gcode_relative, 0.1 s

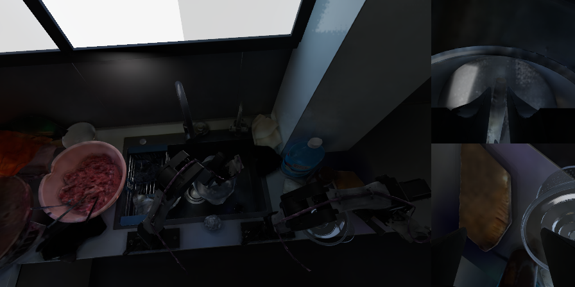R 30 -576 153, -17 -42 -89, -52 80 -28, 87. L 277 -90 -117, 22 -56 -80, -94 -33 -2, 18. Camera -99 -26 977, 47 -2 -88, -8 -100 -2

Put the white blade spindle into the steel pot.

T1 G91 G1 X0.0 Y0.0 Z0.0 A0.0 B0.0 C0.0 S87.0
T2 G91 G1 X-0.4 Y0.3 Z-1.2 A-0.1 B0.1 C-0.2 S0.0
